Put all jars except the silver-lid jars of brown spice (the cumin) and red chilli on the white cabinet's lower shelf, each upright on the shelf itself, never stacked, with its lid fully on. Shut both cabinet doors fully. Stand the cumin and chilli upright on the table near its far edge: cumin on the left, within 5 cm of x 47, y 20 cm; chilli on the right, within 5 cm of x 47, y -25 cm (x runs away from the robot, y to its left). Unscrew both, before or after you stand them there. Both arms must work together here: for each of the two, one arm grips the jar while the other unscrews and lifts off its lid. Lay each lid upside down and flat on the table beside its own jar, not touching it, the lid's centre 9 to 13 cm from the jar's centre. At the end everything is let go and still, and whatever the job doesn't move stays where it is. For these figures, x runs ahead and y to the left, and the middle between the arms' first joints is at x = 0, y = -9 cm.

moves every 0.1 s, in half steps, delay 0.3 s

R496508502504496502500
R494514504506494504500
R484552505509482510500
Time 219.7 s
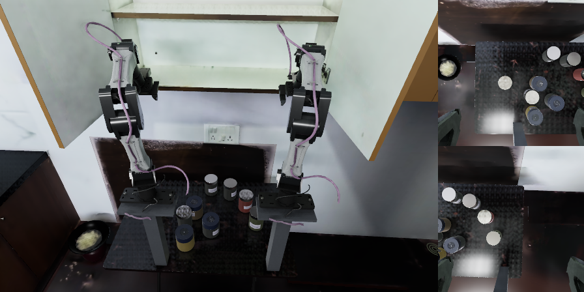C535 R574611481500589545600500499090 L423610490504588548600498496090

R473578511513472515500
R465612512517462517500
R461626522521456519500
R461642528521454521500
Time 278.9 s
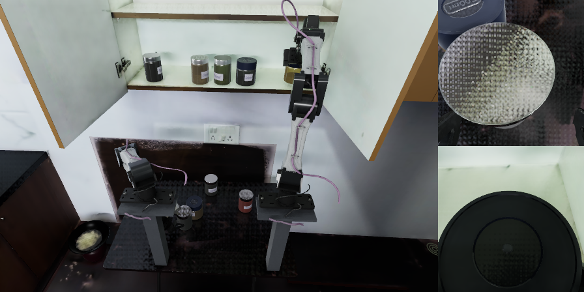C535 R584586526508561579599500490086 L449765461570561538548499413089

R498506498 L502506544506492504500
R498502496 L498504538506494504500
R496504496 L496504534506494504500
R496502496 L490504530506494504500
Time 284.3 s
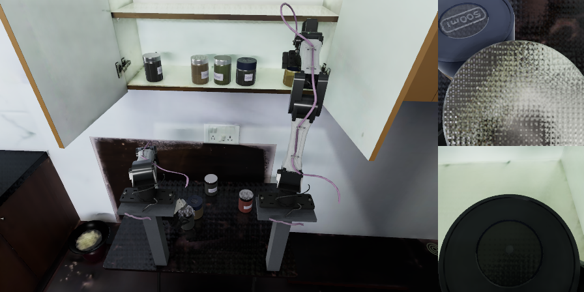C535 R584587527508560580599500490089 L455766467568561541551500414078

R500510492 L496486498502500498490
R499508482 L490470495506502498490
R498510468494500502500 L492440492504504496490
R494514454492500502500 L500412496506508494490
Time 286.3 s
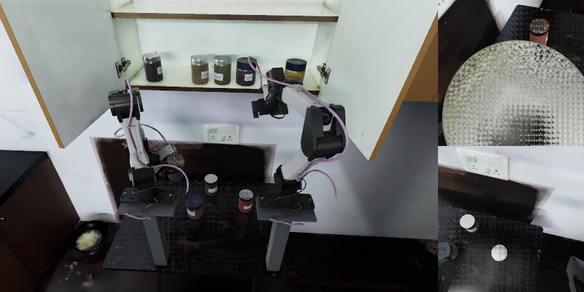C535 R544632489488573567598498520089 L449679477567562541541516410078

R398630503495482514500 L510302535485460481490
R402626505499484512500 L506300530489460483490
R406628507502486508500 L503298526493460488490
R408628505504488504500 L501294522497462490490
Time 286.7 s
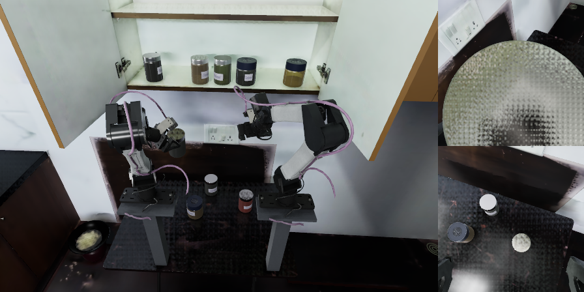C535 R528658485476578557594505534089 L451649484564558551556511418078

R408628507506488502500 L497292516501462490490
R410626507510490501500 L495290514502462492490
R409622511516490503500 L493296516502460492490
R405620515520490505500 L491300520502458492490
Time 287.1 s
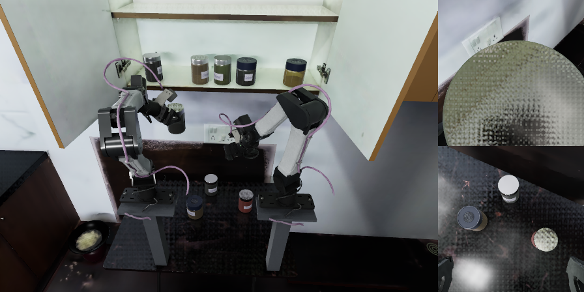C535 R512685481470582548589506545089 L452616490555557561571506430078

R401616517526490509500 L487324525504454492490
R397614519529488514500 L485346527506450492490
R399616511533486516500 L484380535508448492490
R406620503533486518500 L480400543508446492490
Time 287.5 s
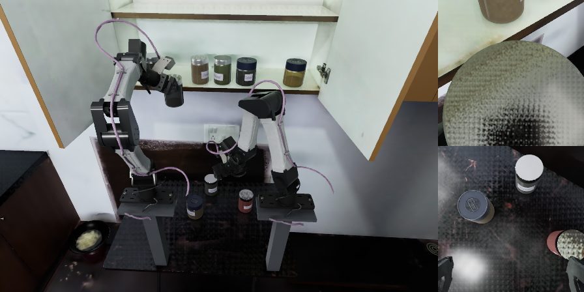C535 R500707478468583546585503553089 L452591494546558567581504441078

R414624496533486522500 L477416561512442491490
R422626490533486524500 L474420575516440491490
R442614493529490520500 L475434595520438491490
R460602496525492515500 L476444609522438493490
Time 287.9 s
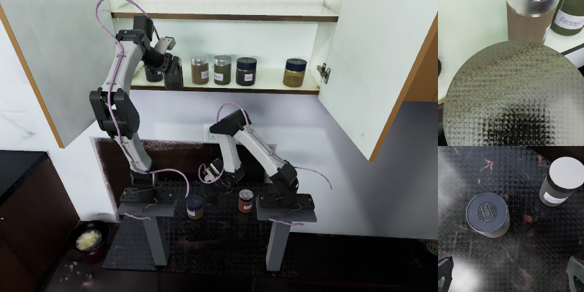C535 R484730476458574552578502562089 L452582501532561572591500459078

R478570503519494511500 L478456611522448493490
R492554506514496505500 L480460609524458495490
R504536502506498498500 L484456585524470495490
R510528501 L489452564526480497490
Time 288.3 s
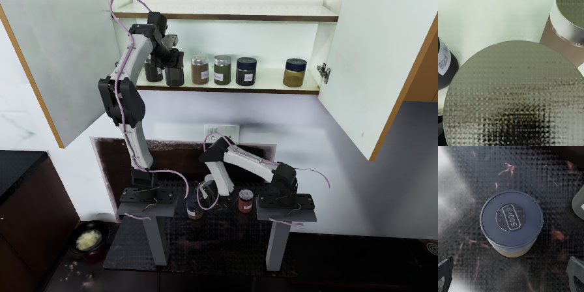C535 R474748475446563556574503567089 L451586516513567573598500482078

R518524495500500492500 L490452534522486497490
R524528491500500492500 L491450518520490497490
R527528489499500490500 L491450510520492497490
R527528489499500490500 L491450510518492497490
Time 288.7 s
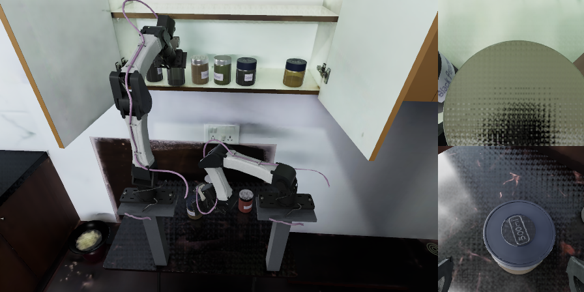C535 R471749477444559558573503568089 L451589527506566575600501491078

R527528489499500490500 L491450510518494497490
R527526489499500490500 L491450510518494499490
R520520493500500494500 L494452508518494499490
R510508499 L496454504518496499490
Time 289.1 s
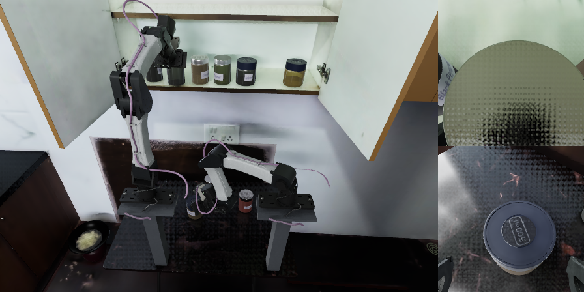C535 R471750476444560558573503568089 L450589527506566575600500492078

R504502500 L496462504514496497490
R498496504 L500468502512500497490
R498496504 L500474500510500499490
R498496502 L500482498508500498490
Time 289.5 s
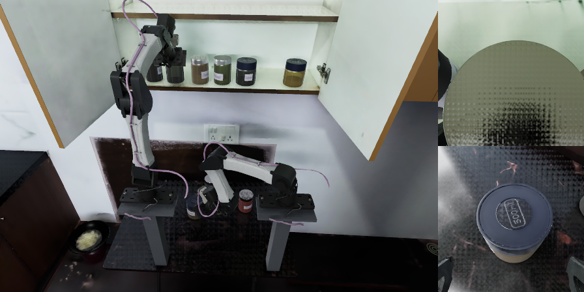C535 R474753475446562557573500569089 L449586529503563578600501495078

R498496502 L500488494
R498498500 L500492492
L500498494
L500506496
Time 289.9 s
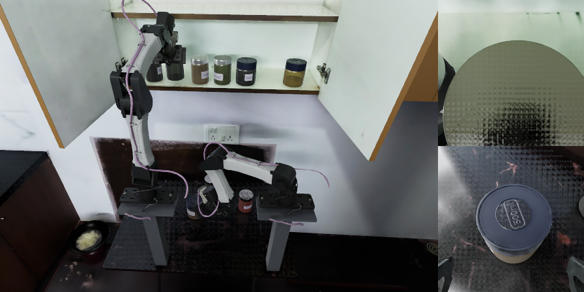C535 R474753475446561558573500569089 L449583529504560580600500495078

L502512500
L502514502
L502512502
L502510502
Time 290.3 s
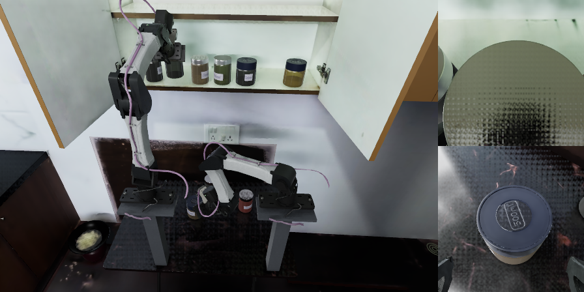C535 R474752475446561558573500569089 L449581528504558581600500495078

L502508502
L500506502
hold
hold
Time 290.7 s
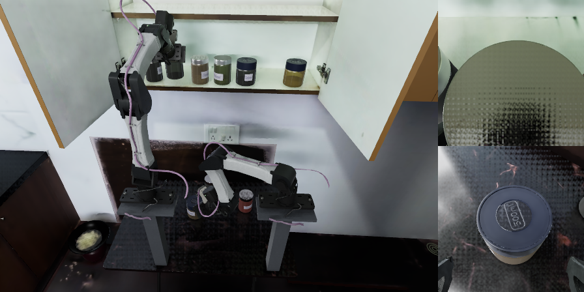C535 R474752475446561558573500569089 L449582528504559581600500495078

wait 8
R502514502498500498500 L502506506
R504530502496500496500 L503508512
R502550506496500496500 L503516520
R504568506492500494500 L504520530
R501570512492500492500 L504522530
R497562516492498492500 L505522528
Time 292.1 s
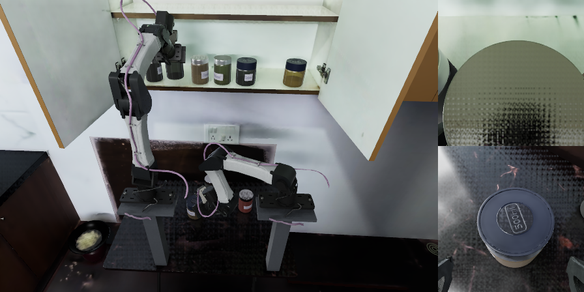C535 R472755476445560558573501568089 L450583529504560580600500495078

R489548517494498494500 L501520520
R487538519494496496500 L501514514
R487532515494496494500 L499508512
R489528515494496494500 L500502508
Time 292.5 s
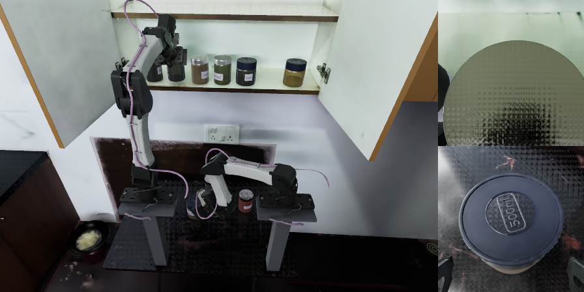C535 R470763481446560559574501567089 L450588532504561579600500495078

R489518511494496494500 L500494506
R490512507496496494500 L498494502
R492508504498496496500 L498492500
R488500505 L498492500
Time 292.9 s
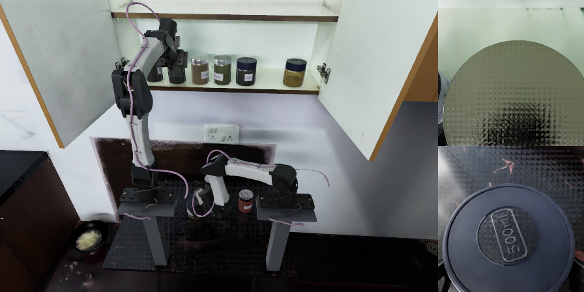C535 R467764484446560559574501567089 L451589533504561579600500495078

R490500503 L498494498
R494502502 L498494498
R494500502 L498494498
R494500502 L498494498
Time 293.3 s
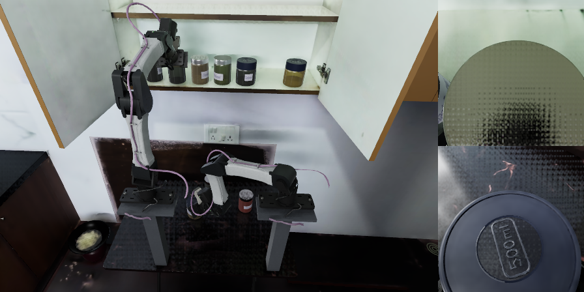C535 R466764485446561559574501567089 L451589534504560580600500495078

R494500502 L498494496
R494498502 L500494496
R494496502 L500494496
R494496504 L500494496
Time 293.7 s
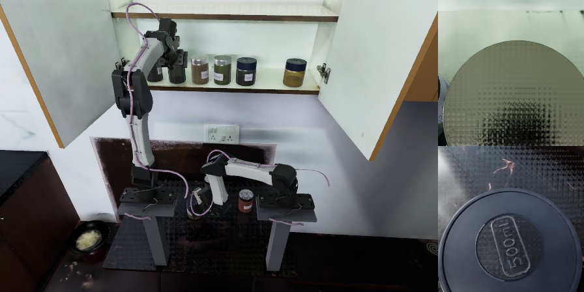C535 R466765485446561558574500568089 L450589534504560580600500495078

R494494504 L500494496
R494494504 L500496496
R494492504 L500496498
R494494504
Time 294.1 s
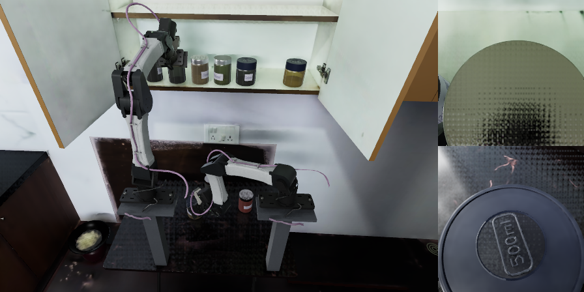C535 R466765484446562557573500568089 L450589534504560580600500495078

R494494504
R496494504
R496494502502500502460 L500500500500500500514
R496494502502500502460 L500500500500500500513
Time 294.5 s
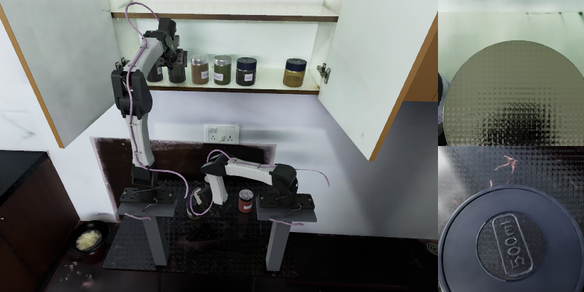C535 R466765484446562557573500568089 L450588533504559580600500495078

R496494502502500502460 L500500500500500500512
R496494502502500502460 L500510498
R496494502502500502460 L500520498492500502500
R496494502 L500524500490500501500
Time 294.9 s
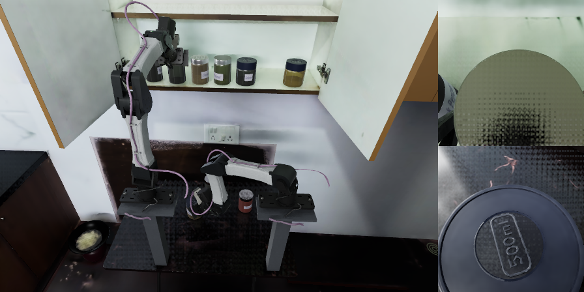C535 R466765485446562557573500568086 L450586534505556583600499495089

R479462515506500508490 L501522490490500503500
R461430526509500514490 L501520480490500503500
R456394532511502517490 L502520468490500503500
R456368532513502519490 L498518454490500503500
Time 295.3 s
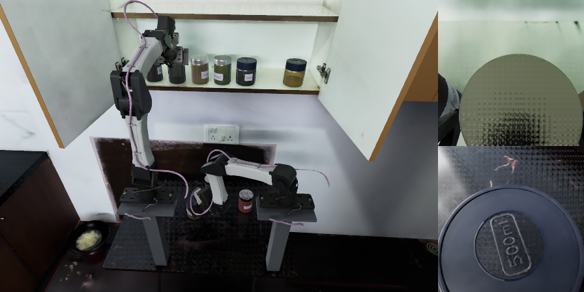C535 R466765485446562557573500568086 L450586533505557582600499495089

R481354523511506515490 L499520436488498503500
R501352514507508512490 L500520426486498503500
R524348509506514508490 L500534416478494505500
R533340512504518506490 L501550412472492505500
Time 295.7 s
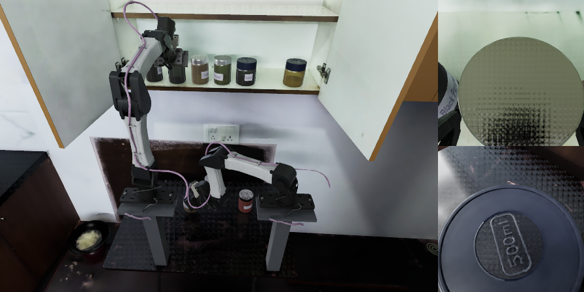C535 R461746488443558559573502568086 L450587527505560580600500494089

R541332518504524508490 L503576404460488504500
R547328522504528508490 L503594398452484506500
R555334523502530506490 L505610396450478505500
R565344519500530502490 L503622394450472505500
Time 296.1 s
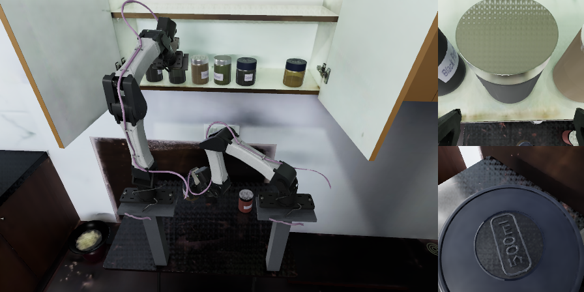C535 R466720488445556563576502565086 L452591514504568573600501494089

R573354516496530500490 L505624410462466500500
R579360514496530498490 L506616428474462495500
R584364510494528496490 L505616446484460491500
R588368507492526494490 L506616458491460490500
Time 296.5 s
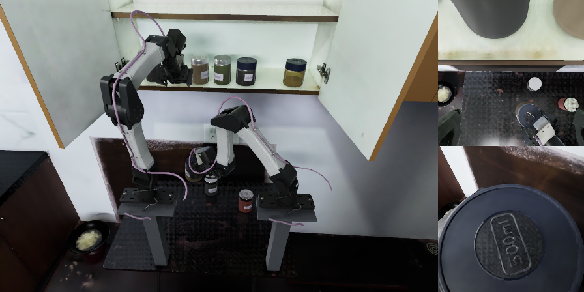C535 R471693490449552569582504557086 L456606501499581558600502499089

R592372503492524492490 L512628471493460484500
R596378499491524490490 L517636481493460480500
R600386493489522487490 L516652497489458477500
R601390489487522485490 L515662511487456477500
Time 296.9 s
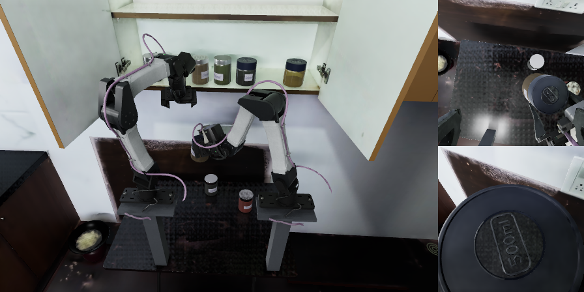C535 R483660493455547576588507547086 L458629491494588548599498515089

R597382491489520487490 L517664525485456475500
R593374489489518487490 L518666531483458473500
R595374487489518487490 L516656539484458469500
R595378481489518487490 L518650543484458465500
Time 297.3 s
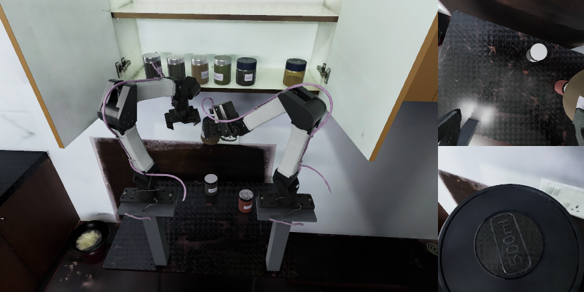C535 R495639492462549579591507540085 L460651491493591540595493531089

R595382477489516487490 L519644555484458459500
R595384475487516487490 L523642561482458455500
R595384477487516487490 L521642563478458451500
R593384479489514489490 L523642561477458449500
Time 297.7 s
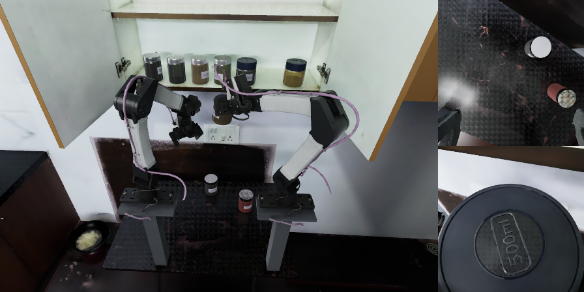C535 R508613491469548582594507532085 L461675498499595531585484550089

R593392483489514489490 L529632568475456443500
R593398487489516489490 L533626568475456439500
R584420500487514489490 L533618562471454436500
R573444512485512489490 L531616552467456436500
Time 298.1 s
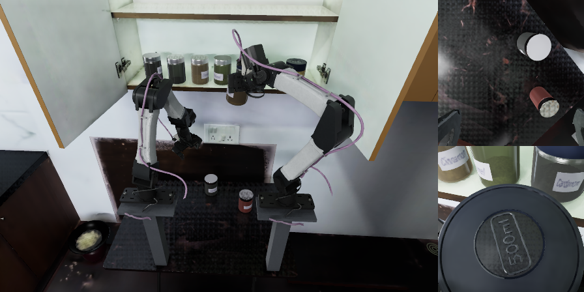C535 R524589489478548585597506522085 L462698508515597520567475570089

R563472527483512489490 L530612542461456436500
R554484537485510489490 L528608533459458436500
R549494551488510493490 L527606521455458434500
R551496561492510496490 L525604511451460433500
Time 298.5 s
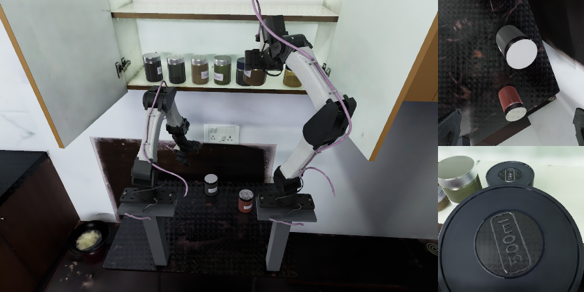C535 R540572491490550586599504510085 L465719522542590516538467586089

R548502577496510496490 L524606499447462433500
R545504592498510498490 L524608493445464431500
R537514604498508498490 L527600479447468437500
R530516614502506500490 L528592469451474445500
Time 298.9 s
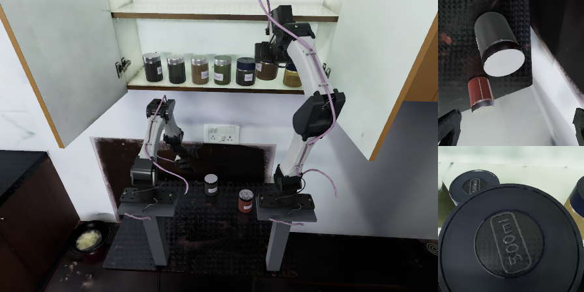C535 R550571498498553584600502501085 L467734530561578514514472595089

R517524607500504500490 L530568461458482458500
R509526597500502500490 L528548463465488470500
R500528576498500500490 L522528467471492480500
R499530560496498500490 L518518469475494487500
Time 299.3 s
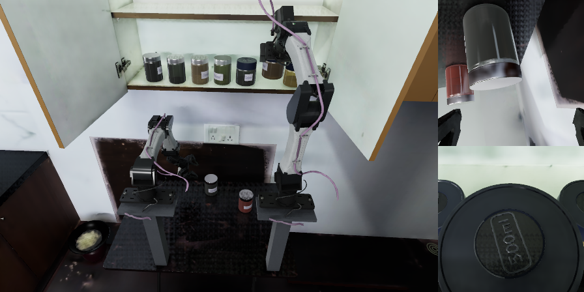C535 R557577514504559581600500495085 L469750532577562512495486599089

R498516540 L512516467477496489500
R500504530 L510520460478498491500
R499494524 L508522456478498491500
R501492522506500500490 L508524454478498493500
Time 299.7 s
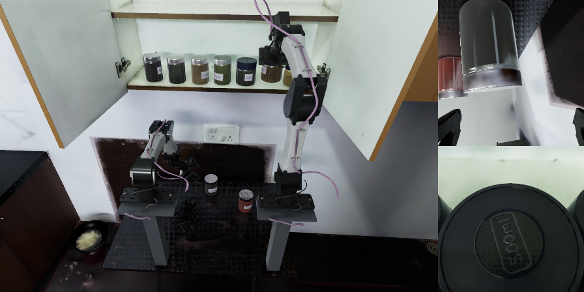C535 R556583520504563578600499495085 L470750534579559514492488599089

R499492522 L508524454478498493500
R499492522506500500490 L506524456480500495500
R499494520 L506516464484500495500
R499498516 L503508478488500497500
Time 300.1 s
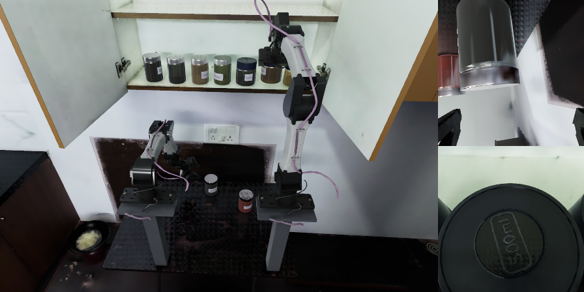C535 R556583520504562578600500495085 L471751532581558512491492599089

R502498508 L503500490
R502498504 L502498496
hold
hold
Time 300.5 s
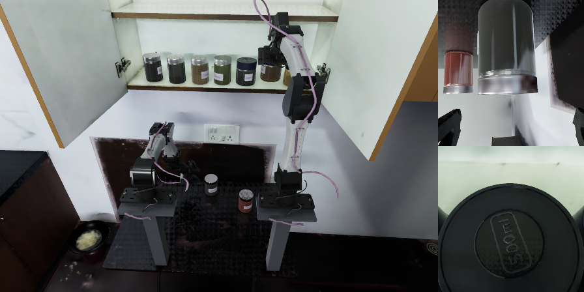C535 R556583523504561579600500495085 L471753528582557509490498600089

hold
hold
hold
L498498504
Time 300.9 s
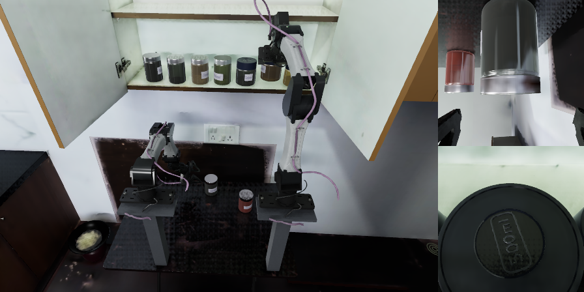C535 R557582523504561579600500495085 L471753528582557508491499600089

L500498504
L500498504
L500498504
R500506504 L502516504
R499510510 L506536502
R501518520 L512564503504500502500
R501526526 L518588497
R501532526 L524590495
R501536522 L530582500
R501532516 L534558506
R501528512 L535540514504498504500
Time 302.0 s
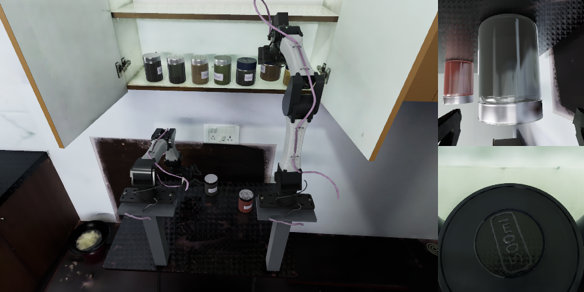C535 R556583525504560580600500495085 L474764527582557508492498600089

R502522508 L533524516504496504500
R502516504 L529516518506496504500
R502510502 L523510513504494504500
R502506500 L517508513502494504500
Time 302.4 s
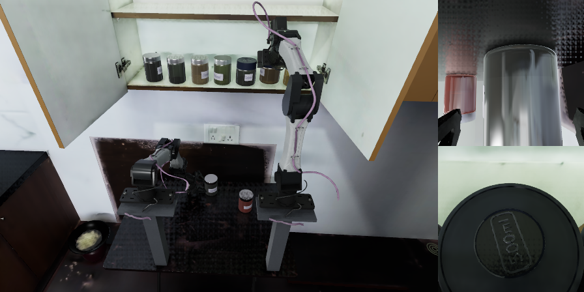C535 R556588527504561579600500495085 L481771526582557507493499600089

R502504498 L511506511
R502504496 L505504510502496502500
R502506496 L501504510
R500504494 L497504510
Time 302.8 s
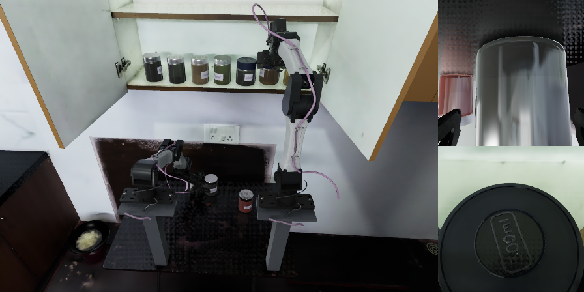C535 R556588528504561579600500495085 L485771527582557506492500600089

R500498494 L497504510
R500496492 L497504510
R500496492 L497504510
R500496494 L497504510
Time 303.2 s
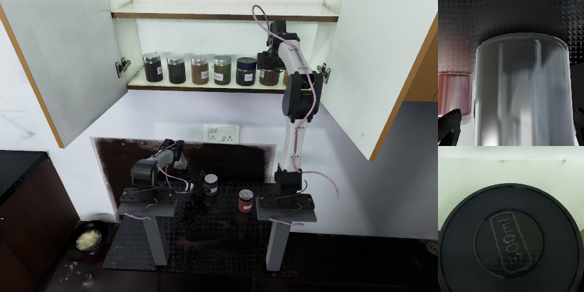C535 R557589528504561579600500495085 L485771527582557507492501600089

R500496494 L498504508
R500500496 L498504506
L498504504
L498504502
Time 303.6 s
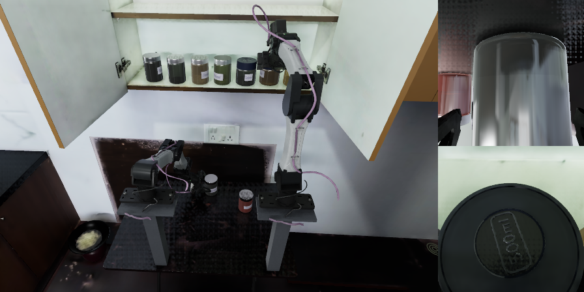C535 R557589528504561580600500495085 L485771527582557507491499600089

hold
hold
hold
hold
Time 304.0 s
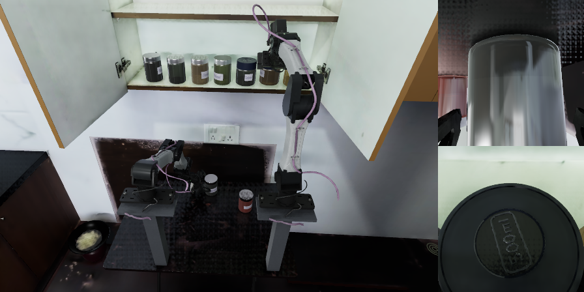C535 R557589528504561579600500495085 L485772528581557509491498600089

hold
hold
R500500500500500502514 L500500500498500500460
R500500500500500500506 L500500500498500500460
R500500500500500500506 L500500498498500500460
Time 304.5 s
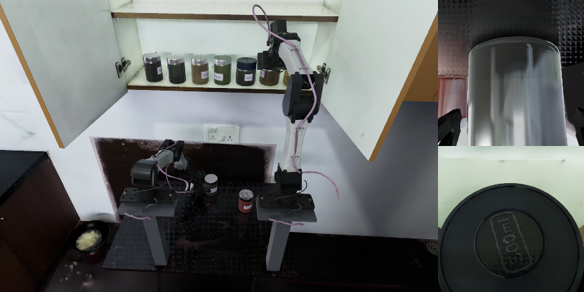C535 R557589528504561579600500495085 L485772528581557509491498600089

L500500498500500500460
R500506502 L500500498500500500460
R500508504
R497508490496500500500 L503478514504500498490
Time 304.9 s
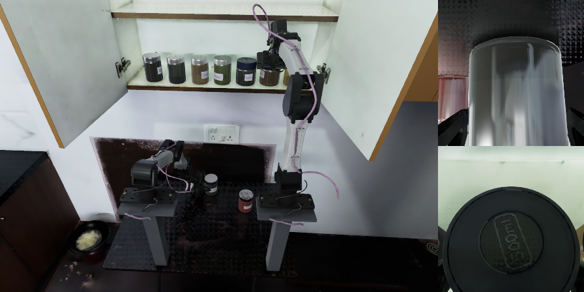C535 R557588527504560580600500495089 L485772528581557509491498600077

R495508474494500500500 L506458530508502496490
R490510451492502500500 L508440534510502497490
R488510431490504501500 L512422541512502495490
R480522413484508507500 L514412541512504495490
R475538403477514511500 L518406549516504493490
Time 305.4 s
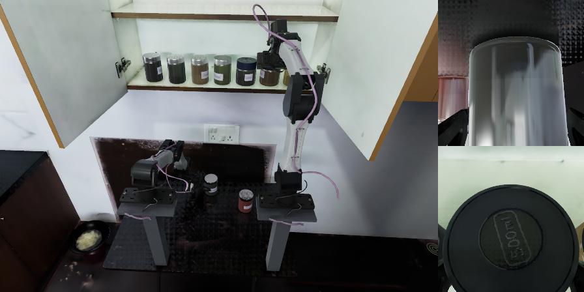C535 R556588524503561579600500496089 L485772527581558508490500600077

R469566398467522516500 L521404555518506491490
R465588398459530518500 L525408555521506489490
R461610402455540520500 L527414553521508489490
R461624406453548520500 L528420547519508489490
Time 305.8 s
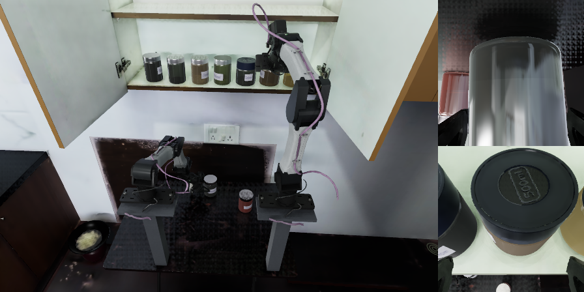C535 R551590512502565576600504494089 L484769524580560506490503599077

R456634424463556520500 L528424543516510491490
R455634442473562523500 L530426544516510491490
R452658457479564517500 L532426542517510489490
R451672473485564515500 L534428542519512489490
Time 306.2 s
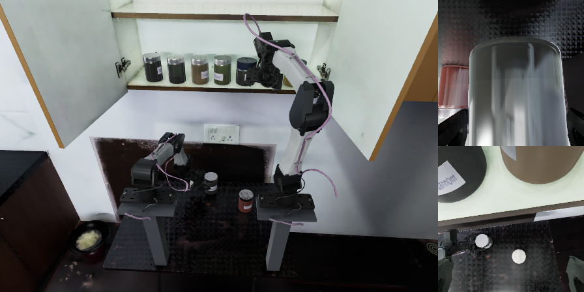C535 R540609497504581558596513475089 L485766525580560505491503600077

R452678490489562513500 L540430538519512489490
R454676504493560514500 L546430534517514489490
R449672519491556516500 L552428533517514489490
R445670527489550517500 L556428531517514489490
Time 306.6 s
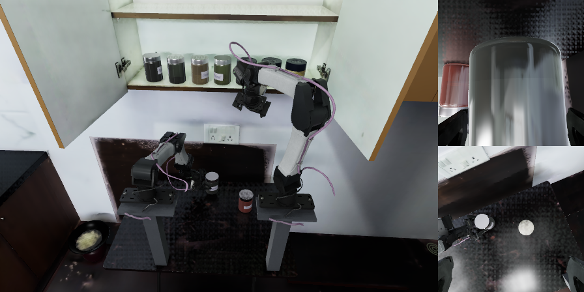C535 R531634490511588546588514454089 L487765524580560504494502600077

R446664547487546517500 L554428533517514489490
R449664555485544519500 L552430535517512487490
R451664562481542519500 L556434531517514487490
R451660566481540521500 L561438529517514487490
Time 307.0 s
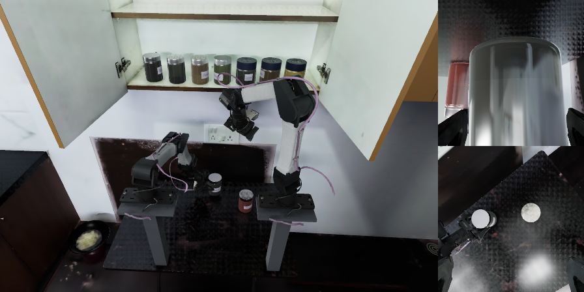C535 R522665494515593535572514432089 L493765521580560499499502600077

R452658570479540521500 L563442527517516487490
R455662564477540521500 L561444529517514487490
R463668548469542518500 L548448531515512487490
R472672531461544516500 L537456528513508489490
